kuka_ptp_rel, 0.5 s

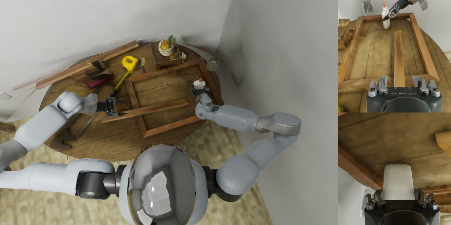R joints -3 40 -73 108 -84 -4 -56, 551 -196 65, 76 0 -65, -1 100 0, 69. L joints 77 2 -14 -112 -49 10 44, 364 221 160, 18 -67 -72, -97 -26 0, 61. Camera 17 -10 1224, 29 0 -96, 1 -100 1

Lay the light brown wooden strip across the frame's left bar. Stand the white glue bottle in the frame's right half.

R: PTP_REL {A1 -1.24, A2 -0.06, A3 1.50, A4 -0.16, A5 -0.61, A6 0.76, A7 -0.02}
R: GRIP(52.4)
L: GRIP(61.8)
